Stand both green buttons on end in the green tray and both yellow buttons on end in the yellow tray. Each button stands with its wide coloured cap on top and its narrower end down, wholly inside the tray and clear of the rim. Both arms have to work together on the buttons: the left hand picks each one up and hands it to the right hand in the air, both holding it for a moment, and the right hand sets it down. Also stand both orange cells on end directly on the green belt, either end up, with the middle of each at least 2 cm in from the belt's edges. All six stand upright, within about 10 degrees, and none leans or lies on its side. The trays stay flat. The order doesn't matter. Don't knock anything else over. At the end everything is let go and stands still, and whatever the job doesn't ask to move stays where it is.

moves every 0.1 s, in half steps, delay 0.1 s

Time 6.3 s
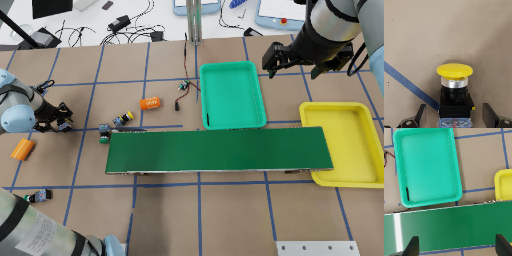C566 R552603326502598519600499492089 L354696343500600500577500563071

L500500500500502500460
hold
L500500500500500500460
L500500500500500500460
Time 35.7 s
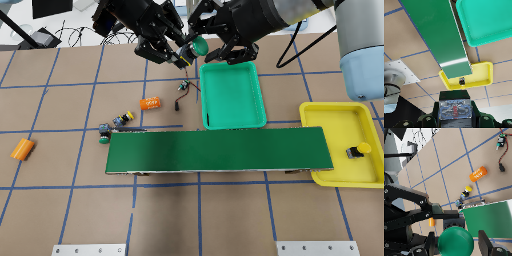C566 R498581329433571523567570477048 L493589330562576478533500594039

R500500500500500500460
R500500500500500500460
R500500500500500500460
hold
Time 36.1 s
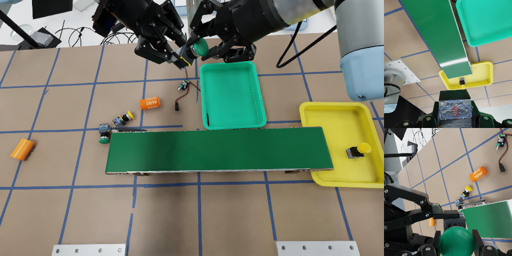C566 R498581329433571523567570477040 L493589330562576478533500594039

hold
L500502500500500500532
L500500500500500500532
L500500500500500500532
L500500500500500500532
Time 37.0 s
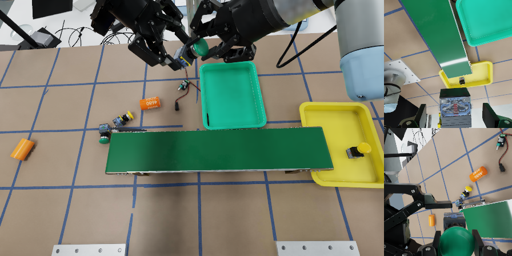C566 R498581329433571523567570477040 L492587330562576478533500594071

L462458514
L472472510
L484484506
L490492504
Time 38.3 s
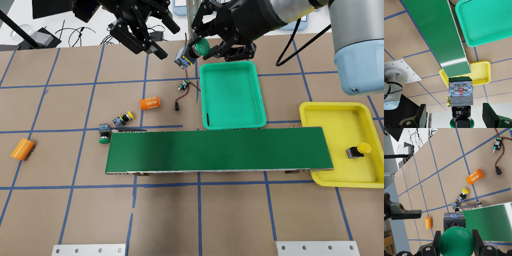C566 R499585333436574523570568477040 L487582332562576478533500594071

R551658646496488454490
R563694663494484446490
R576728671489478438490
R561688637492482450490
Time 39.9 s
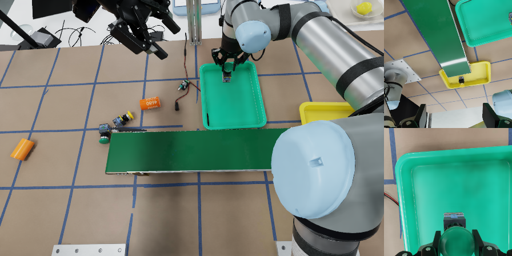C566 R527666386499600500600501500040 L487582332562576478533500594071

R500508504
R498504502
hold
hold
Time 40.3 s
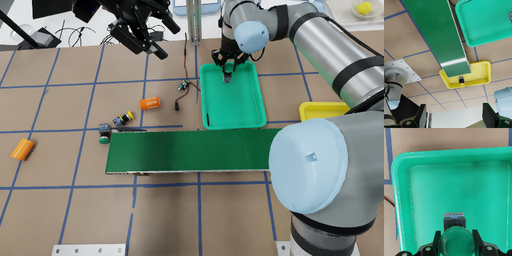C566 R527668386500600500600500502040 L487582332562576478533500594071

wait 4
L496508504
L484530516498494506500
L466568532494488514500
L440612553492480524500
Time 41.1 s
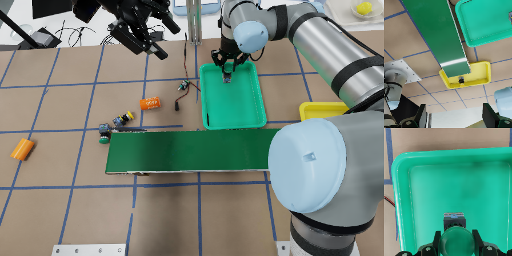C566 R527668387500600499600500502040 L487582332562576478533500594071

L415658571488470532500
L389702583486462540500
L407668567490468534500
L389690567488460538500
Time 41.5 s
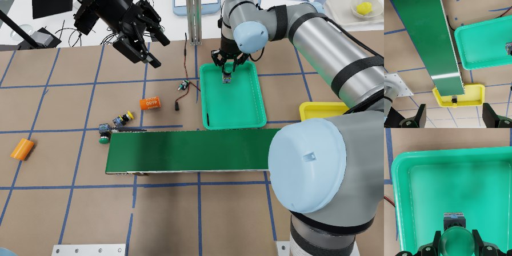C566 R527668386500600499600500502040 L478599340554582482522507597071

L373710565490454544500
L394672551492462536500
L374696549492454542500
L356712541492446546500
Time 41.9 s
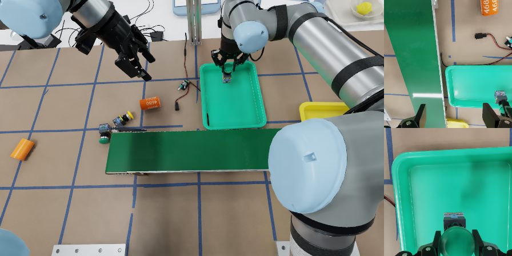C566 R527668386500600500600500502040 L466619347544589486506513599071

L382672531494456536500
L366688523494448540500
L356694513496444542500
L344704503498438546500
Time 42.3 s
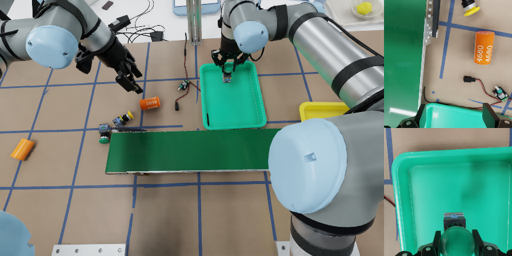C566 R527668386500600500600500502040 L449643352529595492481514597071

L374660497500450536500
L376652487500450536500
L382636479502452534500
L388626475502452532500
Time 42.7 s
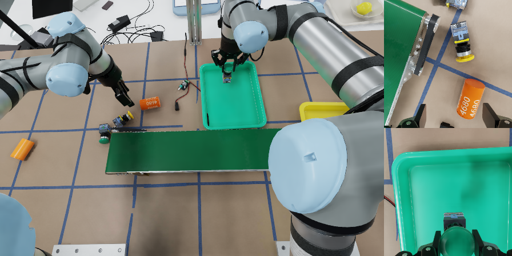C566 R527668386500600500600500502040 L433664352514599496458509590071

L400610473504458528500
L424584477502466522500
L448556482502478514500
L470534488500486508500
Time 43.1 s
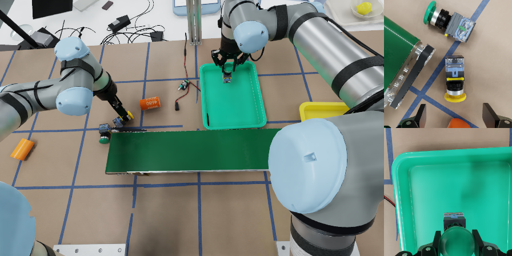C566 R527668386500600500600500502040 L422676350504600499443503582071

L484520494500494504500
L490512496
L494508498
L496506498
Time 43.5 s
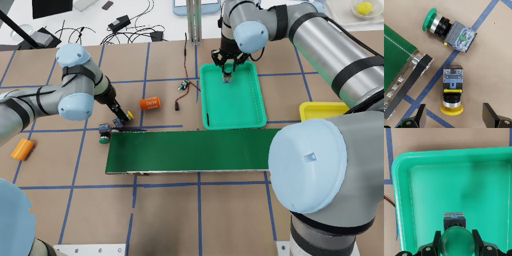C566 R527668386500600499600500502040 L419680348501600500439500579071

L498504498
hold
hold
hold
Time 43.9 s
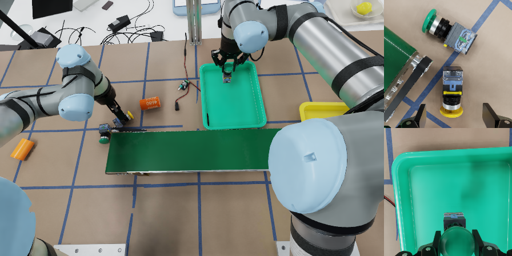C566 R527668386500600500600500502040 L418681348500600500439500579071

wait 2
R500510500 L496504498500498500478
R500518500 L494508496500498500478
R500526500 L490512494500496500478
R502534498 L488514494
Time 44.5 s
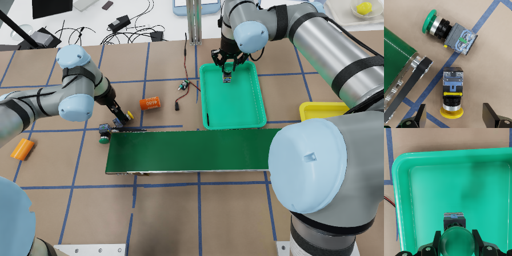C566 R527668387500600500600500502040 L418681348500600500439500579066

R502536498 L486516492500494500488
R502538498 L484516492
R500534498 L486514492
R500534498 L490518494
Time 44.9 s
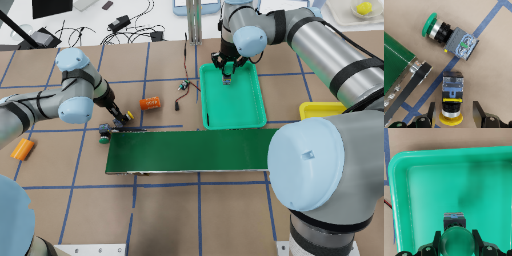C566 R527672387500600500600500502040 L416683347500600500437501578049

R500532498 L494524496
R500530498 L496528498
R500528498 L498528500
R500526498 L498528500
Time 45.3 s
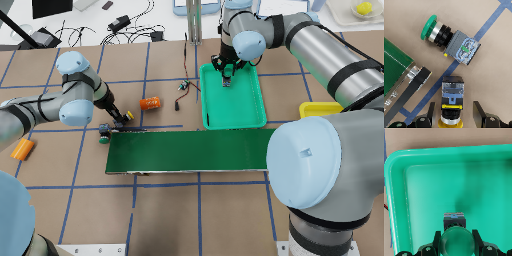C566 R527675387500600500600500502040 L415685346500600499437501577050

R500526498 L498526500
R500524500 L500524500
R500522500 L500522500
R500520498 L500520500
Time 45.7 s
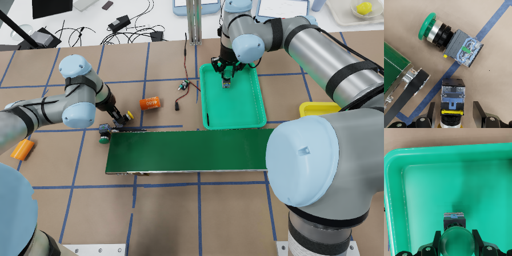C566 R527677387500600500600500502040 L415689346500600499436501577050

R500518498 L500518500
R500518498 L500516500
R500516498 L500514500
R500516498 L500514500
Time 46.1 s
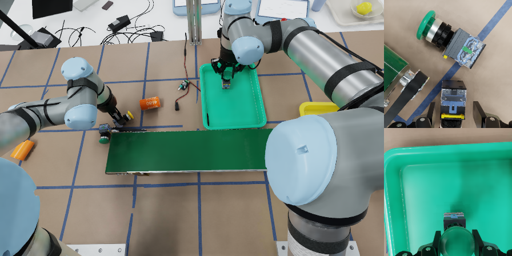C566 R527679387500600500600500502040 L415691346500600499436501577050

R500514498 L500512500
R500514498 L500512500
R500512498 L500510500
R500512498 L500510500
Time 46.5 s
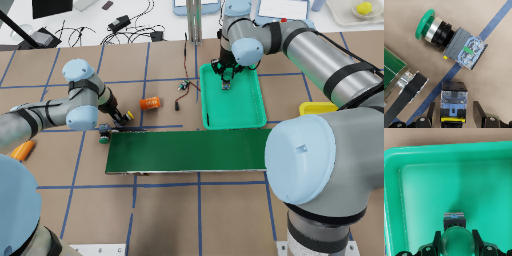C566 R527680387500600500600500502040 L415692346500600499436501577050

R500512498 L500508500
R500510498 L500508500
R500512498 L500506500
R500512498 L500508500
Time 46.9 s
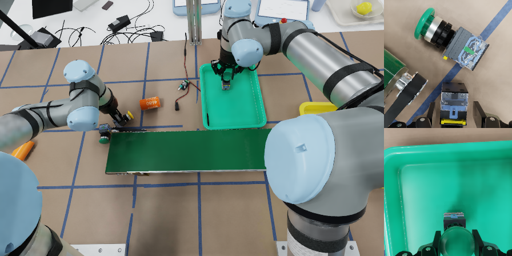C566 R527681387500600500600500502040 L415693346500600499436501577050

R500512498 L500508500
R500514498 L500508500
R500514498 L500508502
R500514498 L500508502
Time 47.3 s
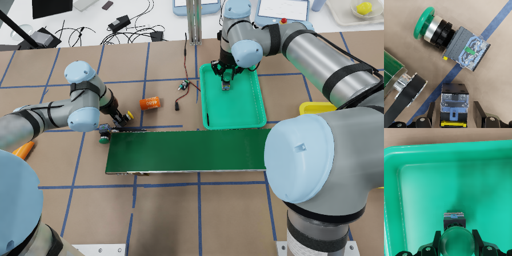C566 R527682387500600500600500502040 L415694346500600499436501577050

R500512498 L500506502
R500510498 L500504500
R500508498
R500506498
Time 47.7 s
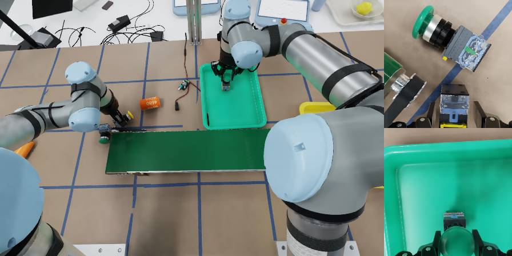C566 R527682387500600500600500502040 L415695346500600499436501577050

R500504498
hold
hold
hold
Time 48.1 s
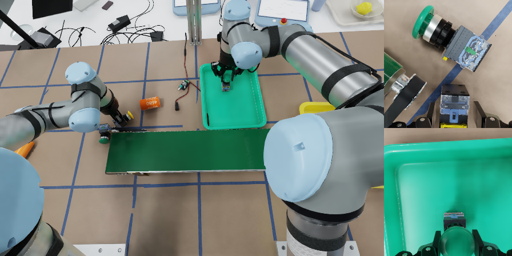C566 R527683386500600500600500502040 L415695346500600500436500577050

hold
R500500500500500500531 L500500500500498500460
R500500500500500500531 L500498500500500500460
R500500500500500500531 L500498500500500500460
R500500500500500500531
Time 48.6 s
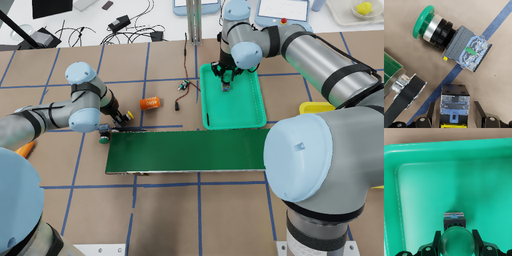C566 R527683386500600500600500502044 L415695346500600500436500577045

R496474496500500500523 L506474500500500500460
R494448492500500500508 L510450500500500500467
R482422480500500508500 L528424500502506494467
R472398472502500514500 L542406502506510488467
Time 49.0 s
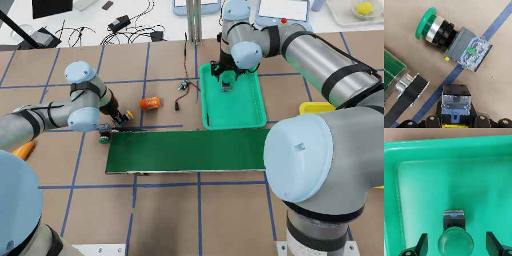C566 R527682386500600499600500502071 L416693346500600499436501577033

R456388456502500526500 L566398499510520476490
R443386440502500536500 L586394499514530466490
R429384423500500544500 L610392497518536460490
R419384409500500550500 L628390495520540454490
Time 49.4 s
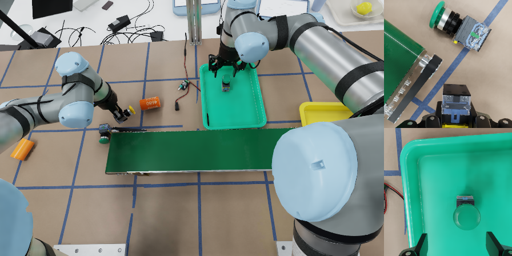C566 R522670381491600499600509502071 L423682346509600502442504581033

R409382399500500552500 L642390493520542452490
R403382393500500552500 L654390491520544450490
R425408417500500540500 L620416491516534462490
R423408415500500540500 L624414493516534462490
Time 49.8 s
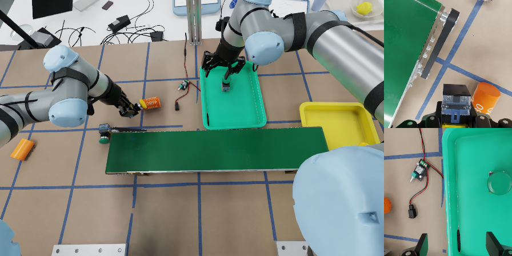C566 R513658371473596499596527501071 L436671345526596506456507589033

R421408411500502542500 L626412493516534462490
R413398403500502546500 L640404493518538458490
R407390393500502550500 L652396491518540454490
R427412417500500540500 L618416493514532464490
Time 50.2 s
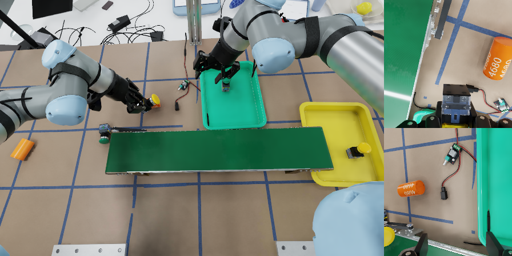C566 R503648360457590499590543501071 L452661344543590506470507595033

R433420423500500540500 L610422493516532462490
R437426429500500542500 L600428493516534460490
R445434438500500538500 L588436495516532462490
R452440446502500536500 L578442495514530466490
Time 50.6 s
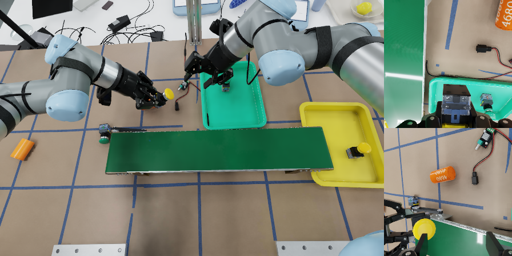C566 R493637348440580498580560501071 L468650343560580504487505599033

R468456462502500526500 L556460498510522476490
R480470476502500518500 L536474500506514484490
R490480486502500510500 L522486500504508492490
R496488494 L512492502502504496490
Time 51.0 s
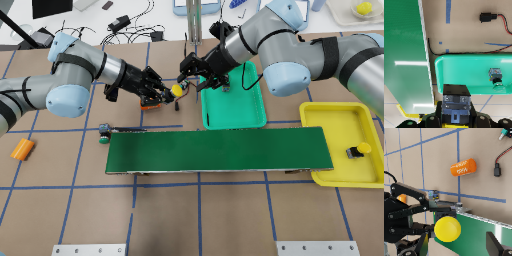C566 R488631343430572499572570501071 L475645342569573501497501600033

R498490498 L506496502
R498492500 L504498502
R500494500
R500496500
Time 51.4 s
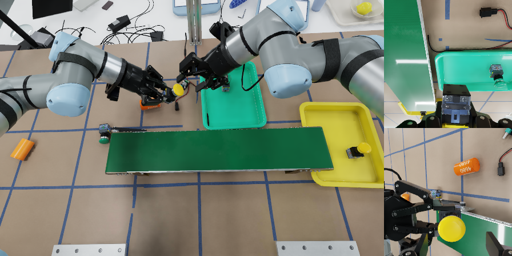C566 R488630343429571499571571501071 L476644342570572501499500600033

hold
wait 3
L518484500
L536468502
L548458502
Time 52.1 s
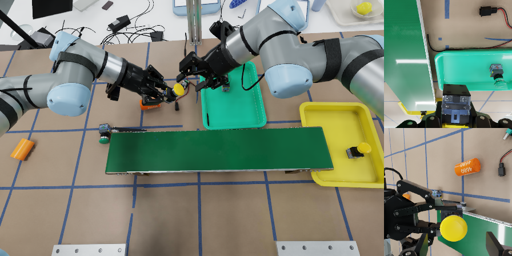C566 R488630343429571499571571501071 L477644343570572500499500600033

L552452504
L544458502
L534466502
L522476500
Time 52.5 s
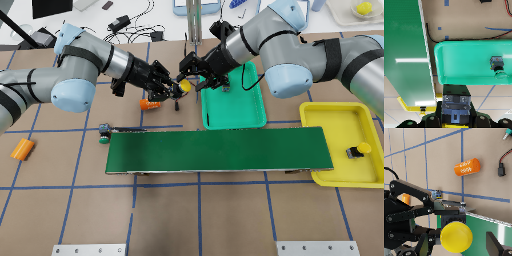C566 R488630343429571499571571501071 L483639343570572500499500600033

L514486500
L508490500
L504494498
L502496498
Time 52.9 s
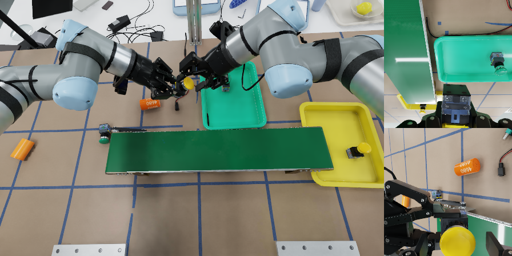C566 R488630343429571499571571501071 L485637343570572500499501600033

hold
hold
R500498500500500500460
R500498500500500500460
R500498500500500500460
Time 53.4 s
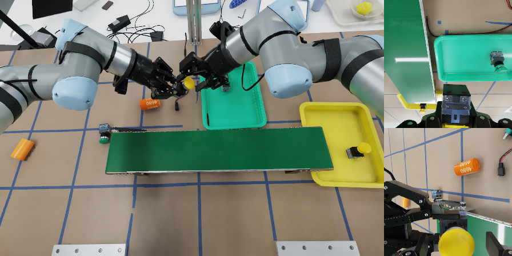C566 R488630343429571499571571501071 L485637343570572501499500600033

hold
R500498500500500500460
R500500500500500500460
R500500500500500500460
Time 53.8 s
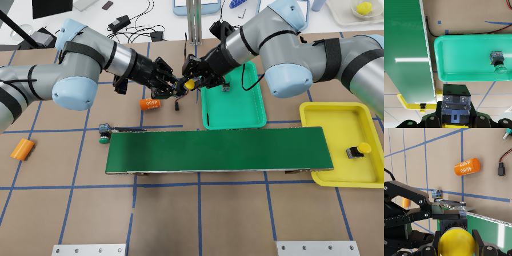C566 R488630343429571499571571501040 L485636343570572501499500600033

R500500500500500500460
hold
hold
L500500502500500500538
L500500502500500500538
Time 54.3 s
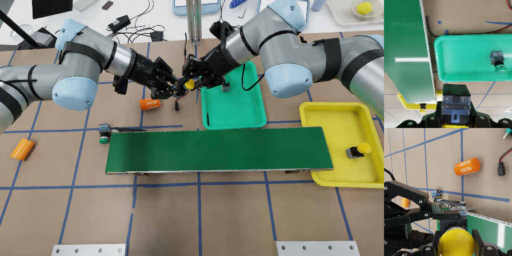C566 R488630343429571499571571501040 L485636343570572501499500600033

L500500502500500500538
L500500500500500500538
L486486500500500500535
L472472500500500500520
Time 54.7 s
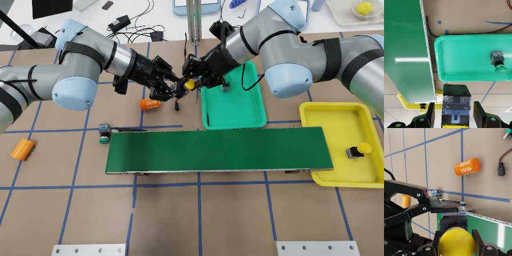C566 R488630343429571499571571501040 L485637343570572501499500600058

L458458500500500500506
L448446502
L458454502
L470466502
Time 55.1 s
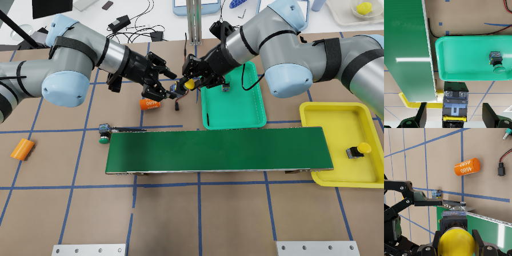C566 R488630343429571499571571501040 L481633343570572500499501600071

L482480500
L490488500
L494492500
L498494502
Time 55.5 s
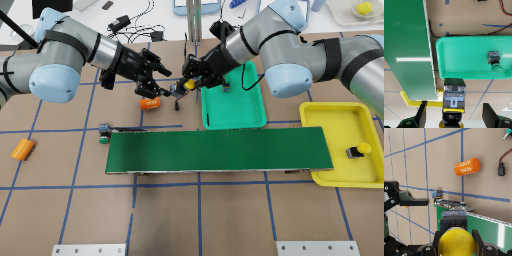C566 R488630343429571499571571501040 L478630343570572500499501600071

L500498502
hold
hold
hold
